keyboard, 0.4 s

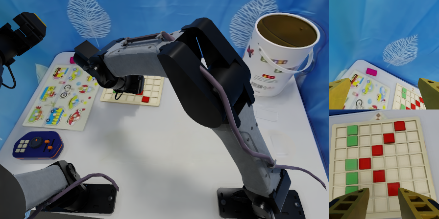R -130 496 436, 11 80 59, 98 2 -21, 39. L -378 301 443, -5 29 96, 90 -41 17, 94. Camera 555, -3 84 55, 100 4 0

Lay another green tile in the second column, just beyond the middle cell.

R> d52 f7 s26 e4 l1
